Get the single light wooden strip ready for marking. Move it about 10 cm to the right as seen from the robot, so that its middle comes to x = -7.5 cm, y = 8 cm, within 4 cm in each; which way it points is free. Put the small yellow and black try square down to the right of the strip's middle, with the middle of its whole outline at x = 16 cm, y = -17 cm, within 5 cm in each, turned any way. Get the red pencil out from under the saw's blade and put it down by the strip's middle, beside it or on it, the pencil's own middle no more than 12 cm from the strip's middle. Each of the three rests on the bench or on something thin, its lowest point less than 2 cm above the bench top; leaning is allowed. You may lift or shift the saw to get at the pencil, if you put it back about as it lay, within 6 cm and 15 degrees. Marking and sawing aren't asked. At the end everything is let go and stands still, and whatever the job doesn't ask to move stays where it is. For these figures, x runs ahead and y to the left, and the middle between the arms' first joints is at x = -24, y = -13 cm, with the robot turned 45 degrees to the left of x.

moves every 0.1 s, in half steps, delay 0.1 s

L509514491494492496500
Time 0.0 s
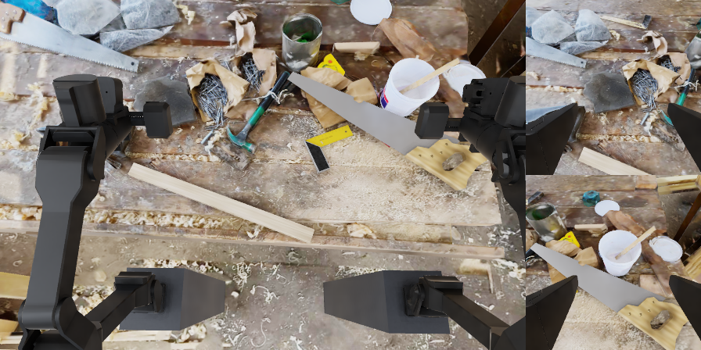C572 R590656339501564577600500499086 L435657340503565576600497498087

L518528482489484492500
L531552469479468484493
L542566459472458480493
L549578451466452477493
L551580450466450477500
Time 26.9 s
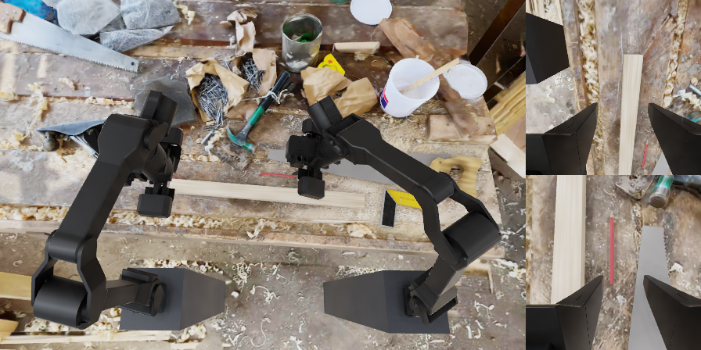C572 R520712329454588505510500599043 L448691310501600501507499600048

R566482543500504487528
R549486532500504491510
R522494514498502496506
R507498505
hold
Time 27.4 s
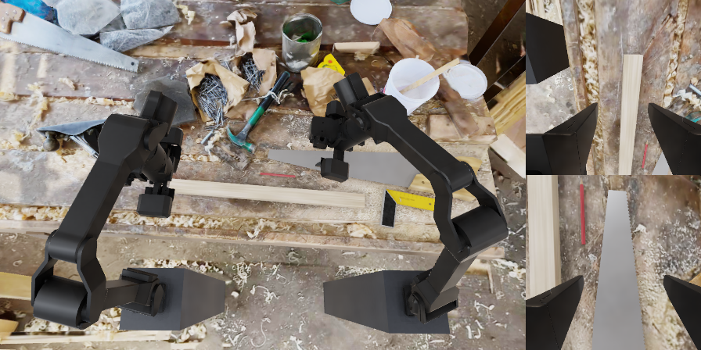C572 R532709336461592505513500599076 L448691310501600501507499600048

hold
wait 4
R508526498
R516552497
R520558495
R514550493
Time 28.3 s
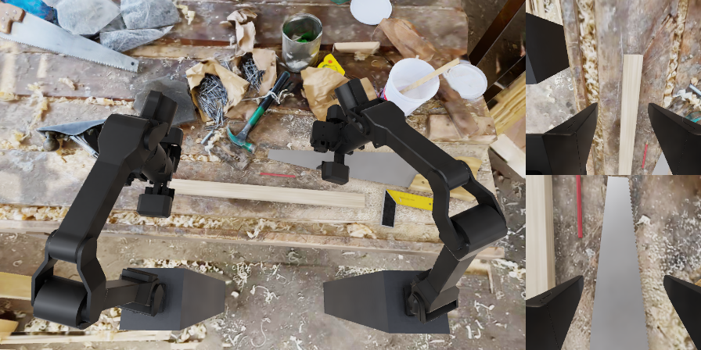C572 R534715336461592506514500599076 L448691310501600501507499600048

R507536496
R501532497
R499518498500500500460
R500506500500500500460
R499500498500500500460
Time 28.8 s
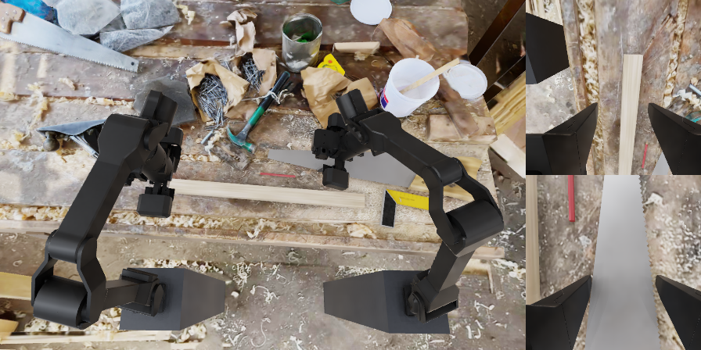C572 R536722336460592506514500599053 L448691310501600501507499600048

R500498500500500500460
R500498500500500500460
R500500500500498500460
R501484497504498503490
R502468499508500507490
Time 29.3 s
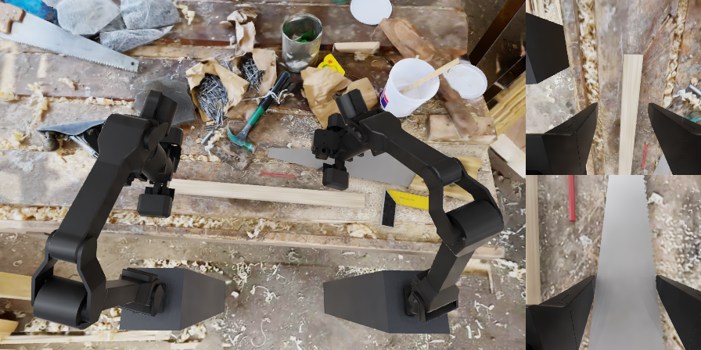C572 R536721335460592506513499599053 L448691310501600501507499600048

R500474500505500506490
R500492500
hold
hold
hold
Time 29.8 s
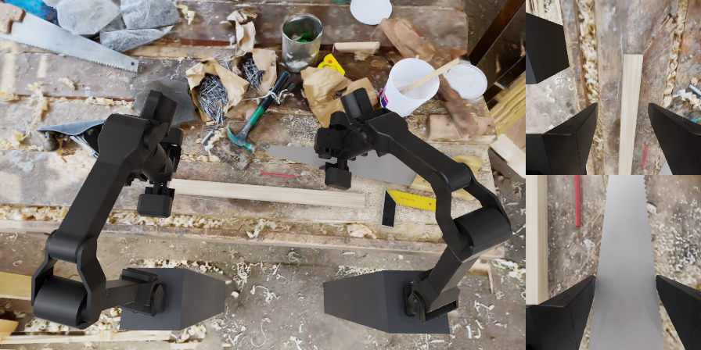C572 R536718335458590508513497599053 L448691310501600501507499600048

hold
R503488525507508501490
R507478550513516505490
R509470569518520505490
R509468573518522505490
R515472575514522502490
R517474579513522503490
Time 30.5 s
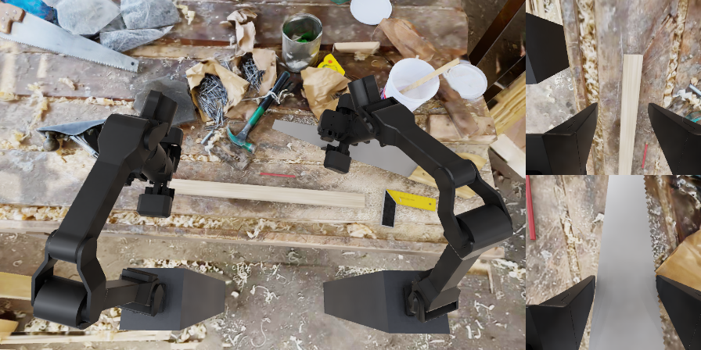C572 R538713349458587524527487595053 L448691310501600501507499600048

R520482577510522502490
R522484576507520501490
R525490573504520500490
R525494568502520499490
R521500556500516500490
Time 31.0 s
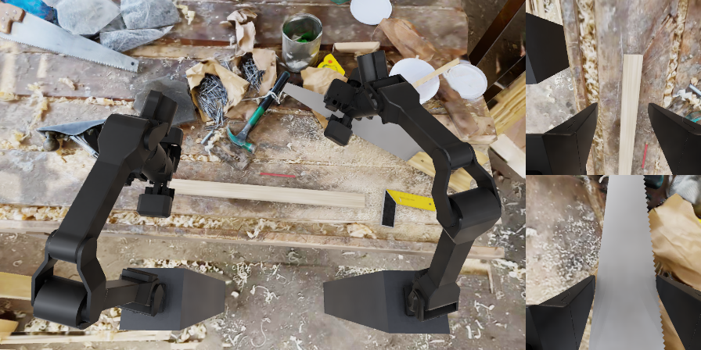C572 R544710369464585538546481587053 L448691310501600501507499600048

R517502547498514501490
R508512530495508498490
R500520513491502495490
R499514503494500496521
R498506501497500499521
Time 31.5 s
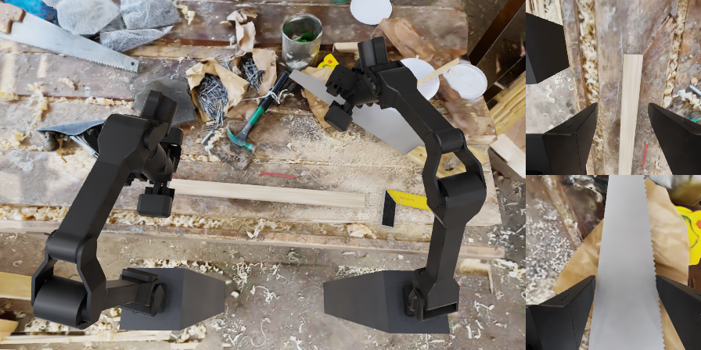C572 R546713376468587536551484585054 L448691310501600501507499600048

R500500500500500500520
hold
hold
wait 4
R509480491
R515460481
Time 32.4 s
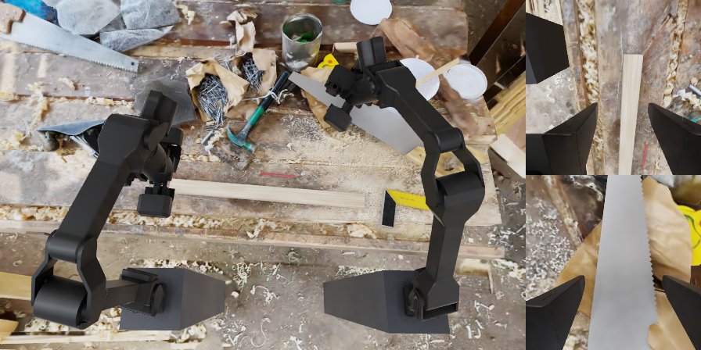C572 R546712375468588536551484585074 L448691310501600501507499600048

R524444459496500496500
R530438438489502492500
R528448417479502488500
R526460407472502485500
R524466408471502483500
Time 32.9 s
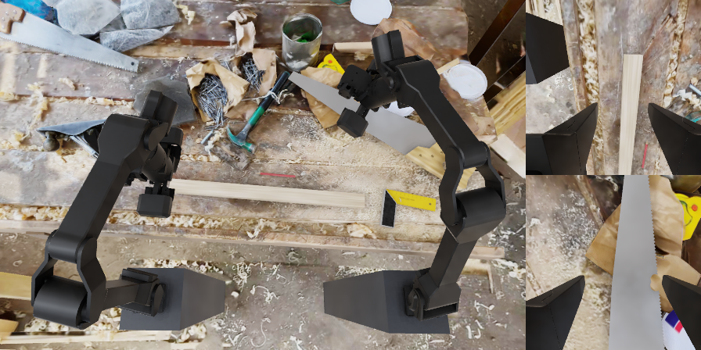C572 R552699362473593527550490586074 L448691310501600501507499600048

R523468411473502482500
R519474430480502486500
R513482449486502489500
R507490479494502496500
R502498495
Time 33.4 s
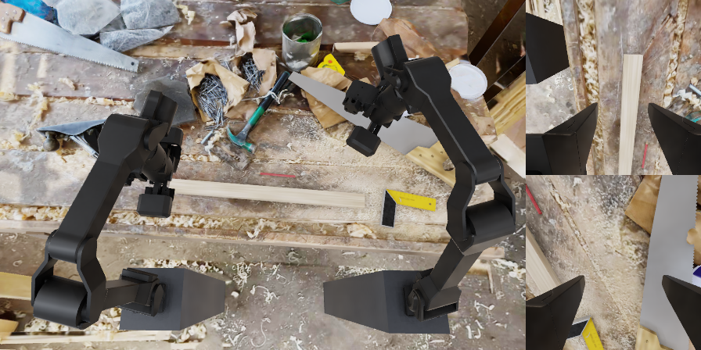C572 R556692344485598510551499586074 L448691310501600501507499600048

hold
hold
hold
hold
hold
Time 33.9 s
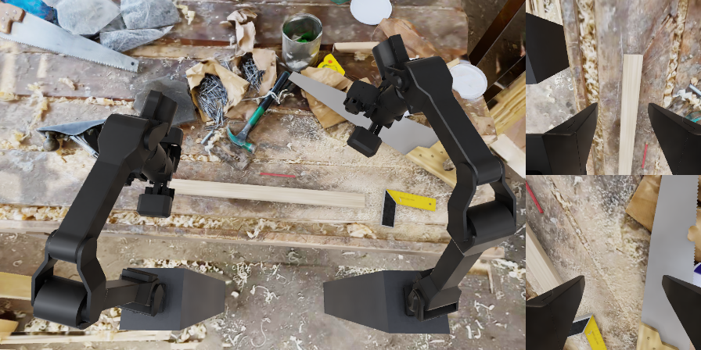C572 R557692344485598509551500586074 L448691310501600501507499600048

hold
hold
hold
hold
hold
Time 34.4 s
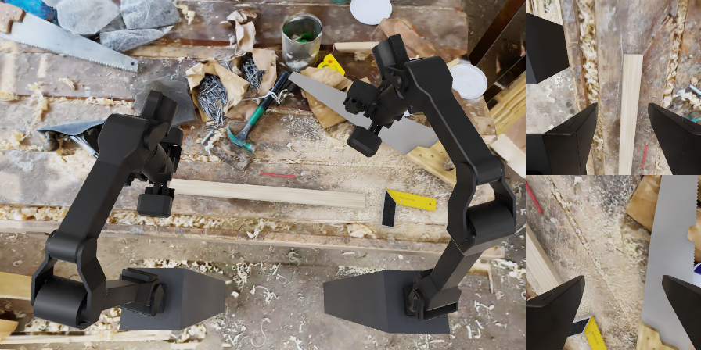C572 R557692344485598509551500586074 L448691310501600501507499600048

hold
hold
hold
hold
hold
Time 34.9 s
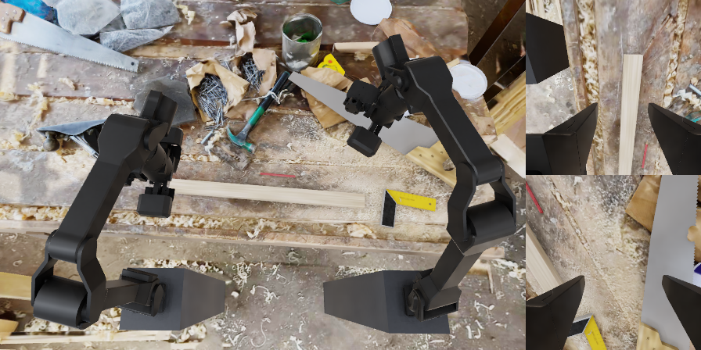C572 R557692344485598509551500586074 L448691310501600501507499600048

done
